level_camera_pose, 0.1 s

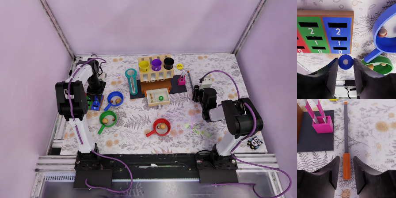R 268 904 579, -10 35 93, 100 3 9, 29. L -320 899 526, -4 100 -2, 99 3 -16, 29. Camera 967, -2 86 50, 100 2 0
R567726395490535593600503509029 L420725382496600498599503484029

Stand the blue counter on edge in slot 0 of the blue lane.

L416726382496600494598503481000
